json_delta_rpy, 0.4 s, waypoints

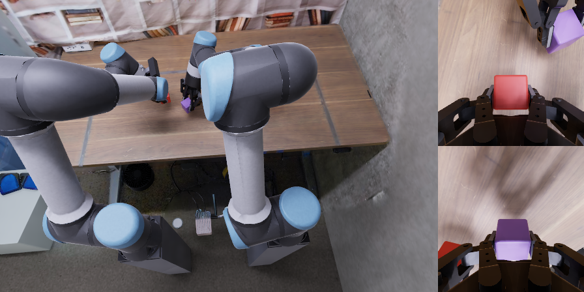R 507 62 76, -21 33 -92, -84 -54 0, 39. L 563 168 75, 6 -41 -91, -99 -17 1, 39. Camera -177 -26 946, 48 -2 -88, -9 -100 -2

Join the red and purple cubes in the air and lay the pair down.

{"right": {"position": {"x": 59.7, "y": 37.8, "z": -1.4}, "rotation": {"roll": 1.4, "pitch": 0.8, "yaw": -20.0}, "grip": 0.00}, "left": {"position": {"x": 0.0, "y": 0.0, "z": -0.1}, "rotation": {"roll": 0.0, "pitch": 0.0, "yaw": 0.1}, "grip": 0.00}}
